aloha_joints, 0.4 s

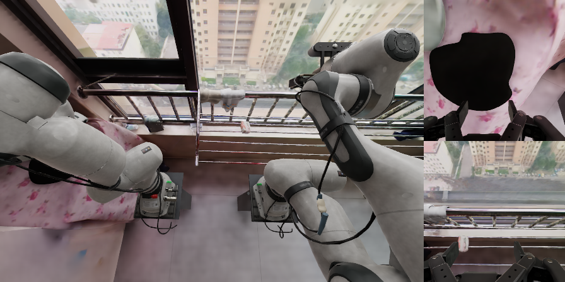R joints -1 -65 -8 -163 -5 127 -5, 351 -349 1254, 49 0 -87, 0 -100 0, 89. L joints 41 0 25 -152 63 156 -15, 165 735 977, -21 40 -89, 34 -82 -45, 69. Camera -119 2 1768, 40 2 -92, 3 -100 -1
[0.723, -0.004, 0.428, -2.647, 1.101, 2.730, -0.270, 0.77, -0.021, -1.135, -0.143, -2.842, -0.091, 2.224, -0.095, 1.00]

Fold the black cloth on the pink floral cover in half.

[0.682, 0.160, 0.404, -2.581, 1.450, 2.724, -0.691, 0.77, -0.021, -1.135, -0.143, -2.842, -0.091, 2.224, -0.095, 1.00]
